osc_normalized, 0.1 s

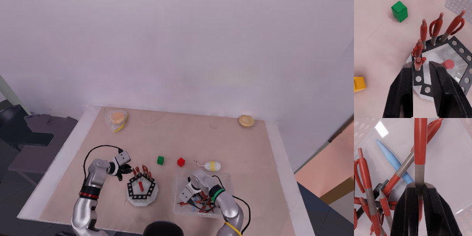R 319 -97 52, -6 8 -99, 70 71 2, 7. L 375 209 175, 40 -54 -74, -80 -60 1, 17. Camera -46 -31 991, 68 3 -73, 6 -100 1

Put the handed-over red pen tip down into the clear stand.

[0.006, 0.019, 0.025, 0.083, 0.011, -0.083, 1.00, -0.017, -0.065, 0.006, -0.093, 0.000, -0.012, 0.55]
